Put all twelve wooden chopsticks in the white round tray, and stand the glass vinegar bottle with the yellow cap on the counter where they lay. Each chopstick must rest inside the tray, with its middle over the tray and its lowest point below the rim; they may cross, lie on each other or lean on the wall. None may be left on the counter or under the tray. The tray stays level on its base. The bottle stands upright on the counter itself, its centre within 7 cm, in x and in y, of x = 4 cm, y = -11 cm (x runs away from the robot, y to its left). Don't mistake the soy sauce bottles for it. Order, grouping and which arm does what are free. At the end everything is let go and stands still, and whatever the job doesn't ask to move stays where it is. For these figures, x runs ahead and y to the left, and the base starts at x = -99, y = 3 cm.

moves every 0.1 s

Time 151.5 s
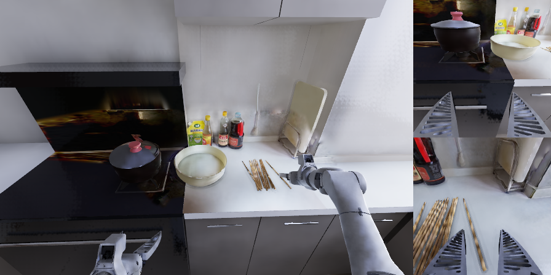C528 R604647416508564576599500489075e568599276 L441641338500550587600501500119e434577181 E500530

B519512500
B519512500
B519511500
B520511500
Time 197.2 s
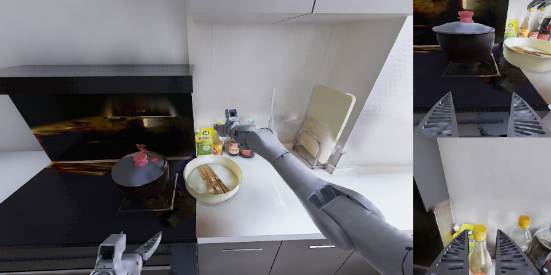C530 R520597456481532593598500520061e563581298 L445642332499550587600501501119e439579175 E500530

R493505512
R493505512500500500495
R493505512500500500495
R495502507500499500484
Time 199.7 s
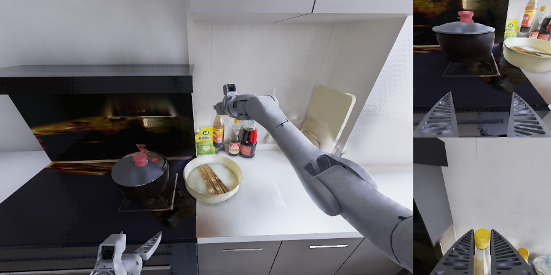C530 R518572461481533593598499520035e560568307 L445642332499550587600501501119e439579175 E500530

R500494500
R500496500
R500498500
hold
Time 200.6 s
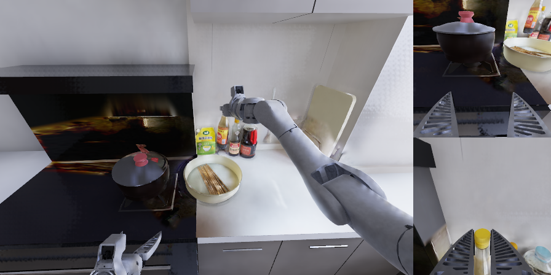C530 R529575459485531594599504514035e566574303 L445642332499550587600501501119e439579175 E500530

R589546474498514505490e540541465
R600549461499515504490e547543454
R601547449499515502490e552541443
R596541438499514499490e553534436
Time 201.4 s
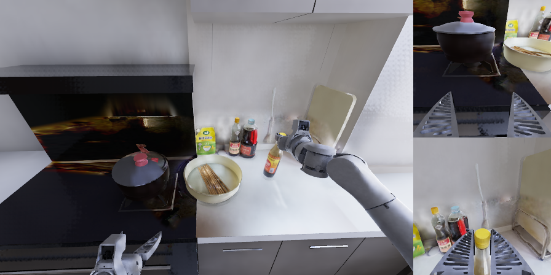C530 R590594421515531594598507483035e600594265 L445643331499550587600501501119e439579175 E500530

R514508448498501494490e532493454
R504507460498499495490e524492465
R501505475498499497490e515493478
R500505488e506497490
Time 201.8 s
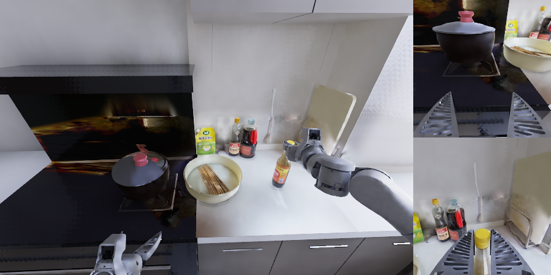C530 R593596405516532593598501482035e610591251 L445643331499550587600501501119e439579175 E500530

R501502496
R502501498
R502501499
R502501499
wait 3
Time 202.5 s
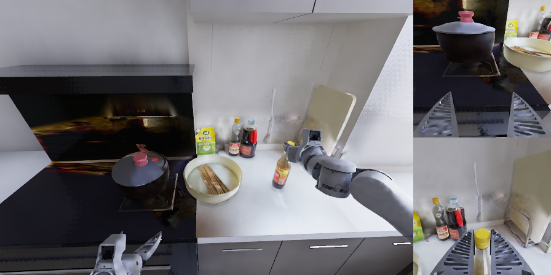C530 R594596404516533593598501483035e610591250 L445643331499550587600501501119e439579174 E500530

hold
R501504500501501499490
R501509501
R498511500
R497508500
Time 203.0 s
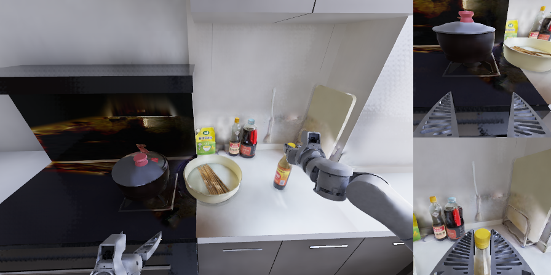C530 R595598404518531593598499481035e609592250 L445643331499550587600501501119e439579174 E500530

R497505500
R496505500e491507499
R496503500500499500535e491507499
R497504499499499500535
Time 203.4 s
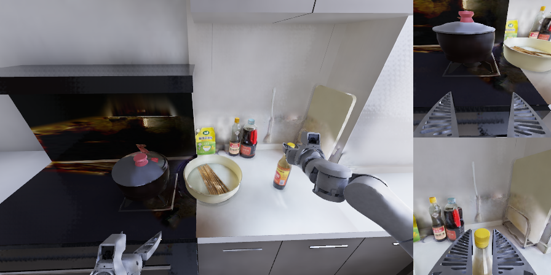C530 R595598405518530594598499481054e608593249 L445643331499550587600501501119e439579174 E500530

R496505499499499500525
R496505499499499501505
R496505499
R497503499
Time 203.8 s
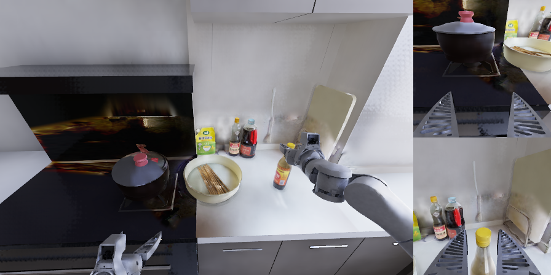C530 R594599405518531593598499482067e608593249 L445643331499550587600501501119e439579174 E500530

R499502499
R497489484
R494476470
R492470463
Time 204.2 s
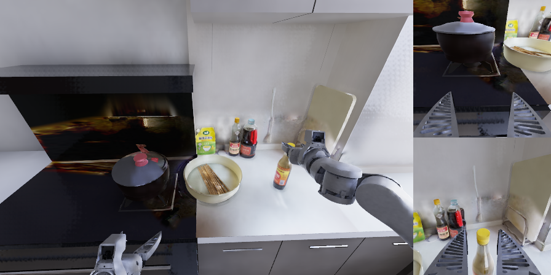C530 R593592398517531593598500481067e609593246 L445643331499550587600501501119e439579175 E500530

R491472461
R495484476e495505491
R497496491e492506498
hold
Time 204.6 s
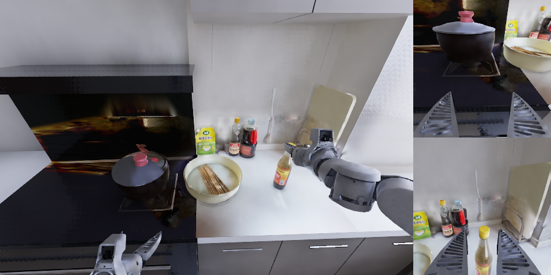C530 R591588390517532593598500482067e608594242 L445642331499550587600501501119e439579175 E500530

R502496500
R502496500
R502496500
R501498500
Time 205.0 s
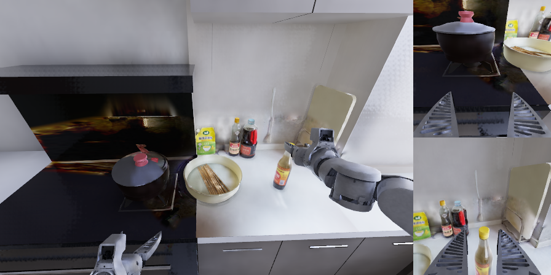C530 R591587390517532593598500482067e608594242 L445642331499550587600501501119e439579175 E500530

R501498500
hold
hold
hold
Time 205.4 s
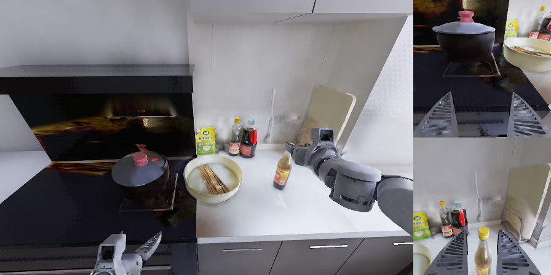C530 R591587390517531593598500482067e608594242 L445642331499550587600501501119e439579175 E500530

hold
hold
hold
hold
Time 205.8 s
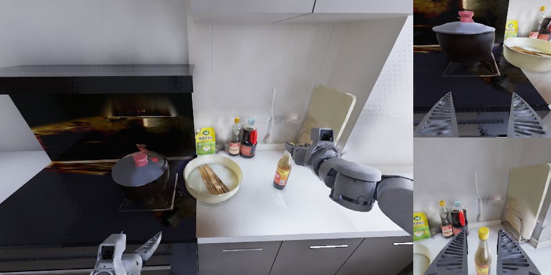C530 R591587390517531593598500482067e608594242 L445643331499550587600501501119e439579175 E500530

hold
hold
hold
hold
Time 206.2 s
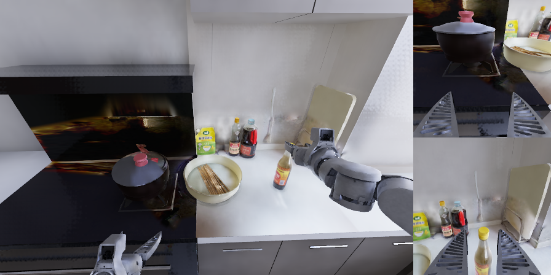C530 R591587390517531593598500482067e608594242 L445643331499550587600501501119e439579175 E500530

done
